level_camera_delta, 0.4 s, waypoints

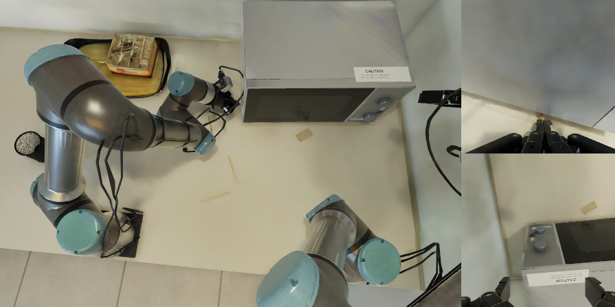R 504 584 322, 4 88 48, -100 0 9, 88. L 34 992 523, 59 79 18, 29 0 -96, 3. Camera 1012, 1 95 30, 100 -1 0

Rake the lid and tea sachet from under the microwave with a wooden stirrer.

L495500526500458500497
